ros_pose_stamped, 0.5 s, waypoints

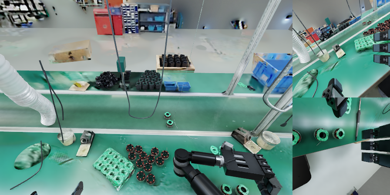R 285 -432 143, -18 -11 -98, 76 62 -21, 73, tips -114 -55 137, -129 -136 137, -105 -158 137, -80 -175 129. L 218 409 141, 89 29 -35, 30 -95 -3, 114, tips -111 41 144, -161 175 130, -136 197 130, -109 215 122. Base. Camera 41 2 819, 75 0 -66, 0 -100 0
right_pose: {position: {x: 0.2853, y: -0.4320, z: 0.1425}, orientation: {x: -0.428, y: -0.898, z: 0.090, w: 0.057}}
right_gripper: {position: 0.0730}
right_thumb: {thumb_x: -0.1136, thumb_y: -0.0549, thumb_z: 0.1374}
right_index: {index_x: -0.1289, index_y: -0.1363, index_z: 0.1369}
right_middle: {middle_x: -0.1053, middle_y: -0.1576, middle_z: 0.1371}
right_ring: {ring_x: -0.0797, ring_y: -0.1751, ring_z: 0.1294}
left_pose: {position: {x: 0.2184, y: 0.4090, z: 0.1409}, orientation: {x: -0.815, y: -0.117, z: -0.560, w: 0.098}}
left_gripper: {position: 0.1140}
left_thumb: {thumb_x: -0.1114, thumb_y: 0.0414, thumb_z: 0.1442}
left_index: {index_x: -0.1611, index_y: 0.1745, index_z: 0.1298}
left_middle: {middle_x: -0.1361, middle_y: 0.1970, middle_z: 0.1296}
left_ring: {ring_x: -0.1087, ring_y: 0.2148, ring_z: 0.1216}
base: {forward: 0.0000, left: 0.0000, turn_left: 0.000}

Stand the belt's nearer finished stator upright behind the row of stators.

right_pose: {position: {x: 0.2856, y: -0.4320, z: 0.1426}, orientation: {x: -0.428, y: -0.898, z: 0.090, w: 0.057}}
right_gripper: {position: 0.0720}
right_index: {index_x: -0.1286, index_y: -0.1359, index_z: 0.1369}
right_middle: {middle_x: -0.1051, middle_y: -0.1574, middle_z: 0.1372}
right_ring: {ring_x: -0.0794, ring_y: -0.1746, ring_z: 0.1295}
left_pose: {position: {x: 0.2183, y: 0.4090, z: 0.1409}, orientation: {x: -0.815, y: -0.117, z: -0.560, w: 0.098}}
left_thumb: {thumb_x: -0.1116, thumb_y: 0.0414, thumb_z: 0.1441}
left_index: {index_x: -0.1606, index_y: 0.1740, index_z: 0.1301}
left_middle: {middle_x: -0.1355, middle_y: 0.1963, middle_z: 0.1300}
left_ring: {ring_x: -0.1087, ring_y: 0.2147, ring_z: 0.1216}
base: {forward: 0.0007, left: 0.0172, turn_left: 0.048}
